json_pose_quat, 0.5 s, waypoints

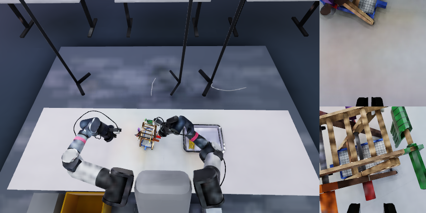R 408 20 215, 19 49 -85, 88 -47 -7, 21. L 357 366 217, 1 -42 -91, -100 -1 0, 0. Camera -103 4 1400, 53 2 -85, 2 -100 -1
{"right": {"position": [0.408, 0.020, 0.215], "rotation": [0.169, -0.829, -0.488, -0.214], "gripper": 0.021}, "left": {"position": [0.357, 0.366, 0.217], "rotation": [0.152, 0.695, -0.685, 0.154], "gripper": 0.000}}

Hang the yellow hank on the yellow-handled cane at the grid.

{"right": {"position": [0.355, -0.087, 0.119], "rotation": [0.244, -0.908, -0.225, -0.255]}}
